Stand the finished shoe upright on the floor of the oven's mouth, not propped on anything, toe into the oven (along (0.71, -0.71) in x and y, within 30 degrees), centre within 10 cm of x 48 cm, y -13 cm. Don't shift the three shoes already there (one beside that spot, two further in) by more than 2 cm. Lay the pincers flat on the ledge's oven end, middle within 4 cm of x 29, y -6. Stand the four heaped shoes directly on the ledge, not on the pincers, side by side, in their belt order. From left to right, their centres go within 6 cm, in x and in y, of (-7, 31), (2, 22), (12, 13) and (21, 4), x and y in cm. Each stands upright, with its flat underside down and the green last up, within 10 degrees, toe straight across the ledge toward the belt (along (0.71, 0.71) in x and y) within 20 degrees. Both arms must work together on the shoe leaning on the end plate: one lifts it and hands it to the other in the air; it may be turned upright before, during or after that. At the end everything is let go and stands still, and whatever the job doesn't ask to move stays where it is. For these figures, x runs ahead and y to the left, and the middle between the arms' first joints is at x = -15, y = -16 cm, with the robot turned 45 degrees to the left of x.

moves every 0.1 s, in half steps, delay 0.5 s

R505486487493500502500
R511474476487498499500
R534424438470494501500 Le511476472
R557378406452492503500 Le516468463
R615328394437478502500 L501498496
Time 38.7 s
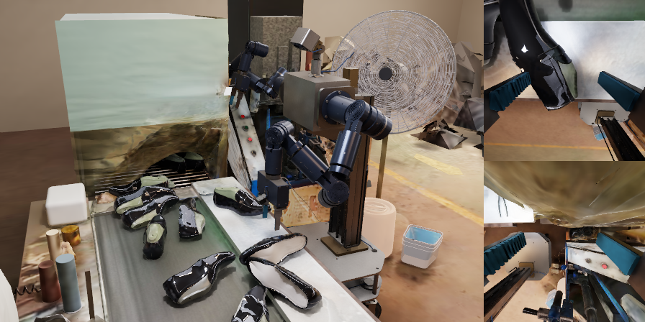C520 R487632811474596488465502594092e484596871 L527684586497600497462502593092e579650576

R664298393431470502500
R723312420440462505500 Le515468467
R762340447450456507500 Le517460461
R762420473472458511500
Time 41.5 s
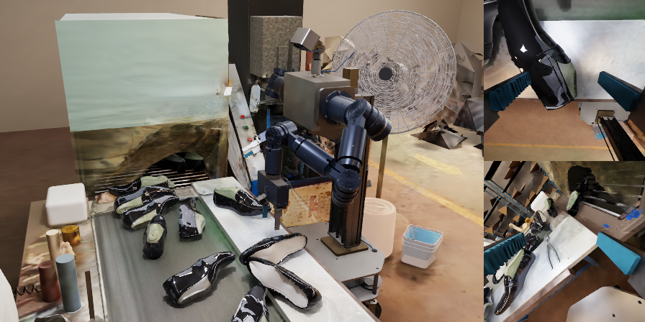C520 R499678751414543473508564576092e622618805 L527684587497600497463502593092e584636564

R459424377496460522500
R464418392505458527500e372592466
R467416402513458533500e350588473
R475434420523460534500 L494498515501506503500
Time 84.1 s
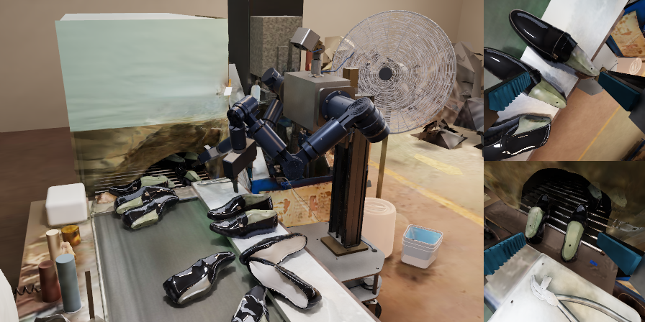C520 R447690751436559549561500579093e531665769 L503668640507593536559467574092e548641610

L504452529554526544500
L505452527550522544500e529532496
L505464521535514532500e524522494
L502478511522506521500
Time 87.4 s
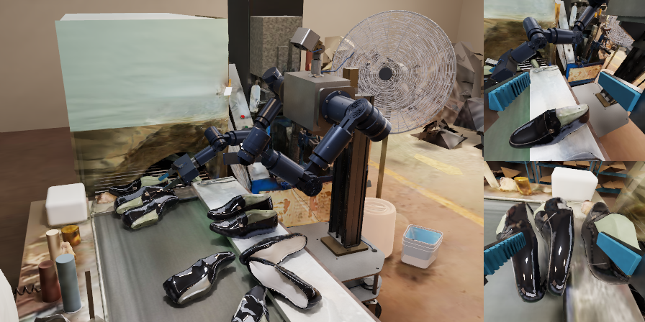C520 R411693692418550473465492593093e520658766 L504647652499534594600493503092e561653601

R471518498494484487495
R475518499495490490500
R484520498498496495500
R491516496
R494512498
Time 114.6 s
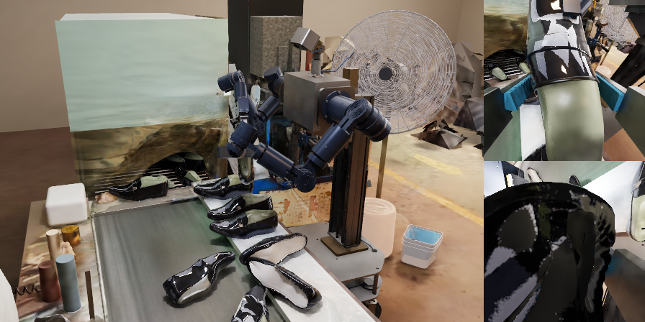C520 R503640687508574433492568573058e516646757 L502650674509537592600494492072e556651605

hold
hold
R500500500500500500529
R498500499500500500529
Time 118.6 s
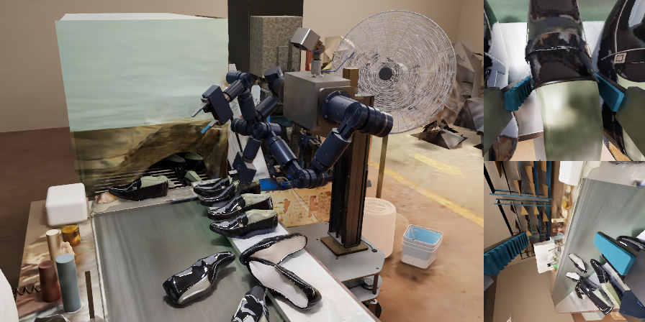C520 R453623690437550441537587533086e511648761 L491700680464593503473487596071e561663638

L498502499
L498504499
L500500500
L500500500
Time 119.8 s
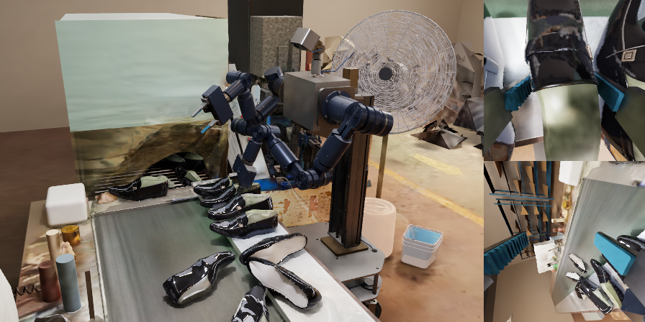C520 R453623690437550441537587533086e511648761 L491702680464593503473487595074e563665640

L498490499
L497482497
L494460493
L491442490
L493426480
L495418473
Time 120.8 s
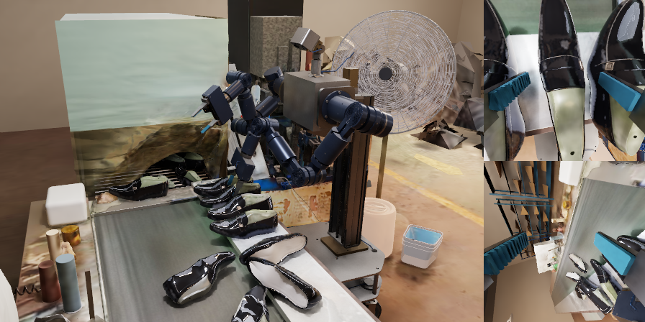C520 R453623690437550441537587533086e511648761 L489692678464593503473487595093e559661641

L516456459e478474457
L509472476e481478454
L503486486
L501496496
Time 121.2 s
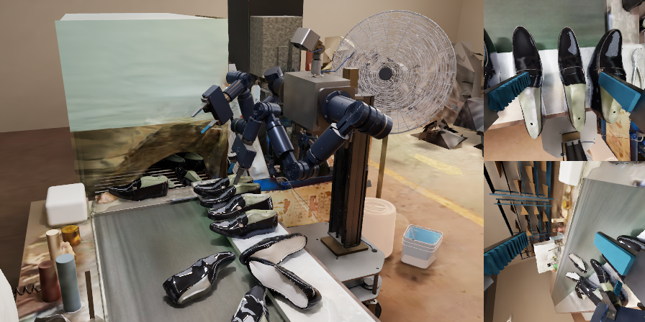C520 R453623690437550441537587533086e511648761 L491674669464593503473486595093e553655639

hold
hold
hold
hold
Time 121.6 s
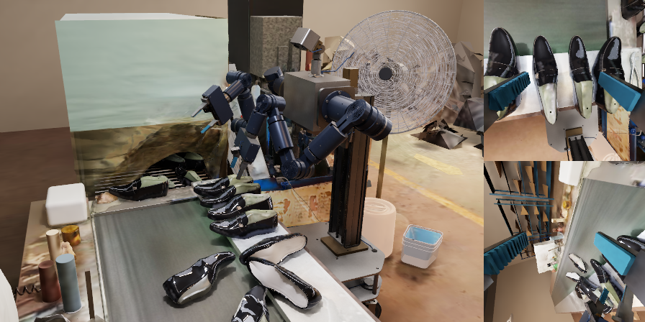C520 R453623690437550441537587533086e511648761 L493666661464593503474487595093e549651633

hold
hold
hold
hold
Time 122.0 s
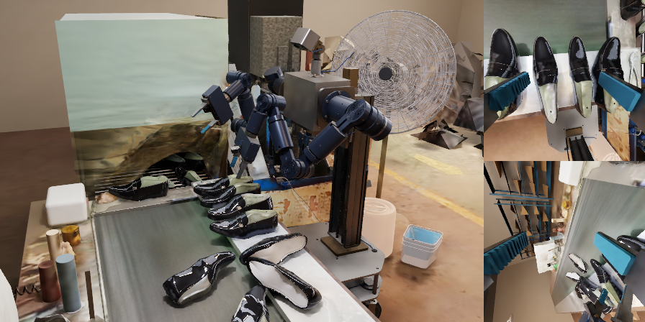C520 R453623690437550441537587533086e511648761 L493666661463593503474486596093e549650633

hold
hold
hold
hold
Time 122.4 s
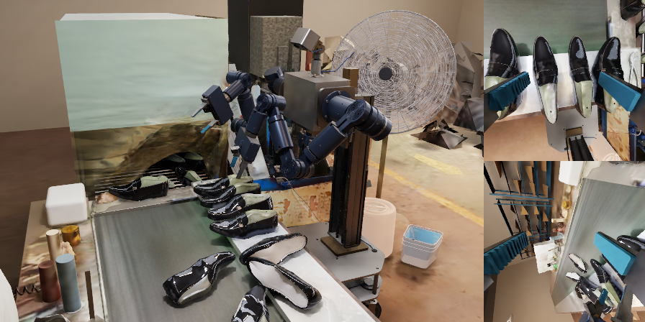C520 R453623690437550441537587533086e511648761 L494666661463593503474486595093e549650633

hold
hold
hold
hold
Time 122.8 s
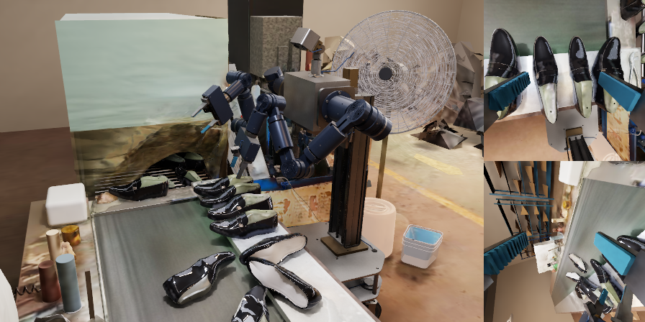C520 R453623690437550441537587533086e511648761 L494666661463593503474486595093e549650633

done
